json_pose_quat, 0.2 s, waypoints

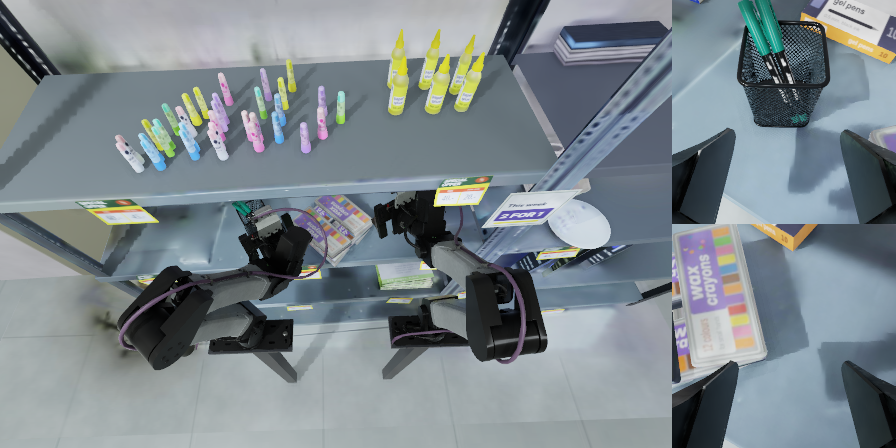R 309 -142 99, 79 44 -43, 49 -87 -1, 86. L 261 202 90, 85 48 -24, 49 -87 2, 86. Camera -199 15 880, 52 -1 -85, -3 -100 -1
{"right": {"position": [0.309, -0.142, 0.099], "rotation": [0.137, -0.818, -0.210, -0.518], "gripper": 0.086}, "left": {"position": [0.261, 0.202, 0.090], "rotation": [0.150, -0.760, -0.207, -0.598], "gripper": 0.086}}

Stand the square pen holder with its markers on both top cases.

{"right": {"position": [0.295, -0.164, 0.101], "rotation": [0.126, -0.816, -0.187, -0.532], "gripper": 0.087}, "left": {"position": [0.257, 0.206, 0.083], "rotation": [0.160, -0.763, -0.198, -0.594], "gripper": 0.087}}
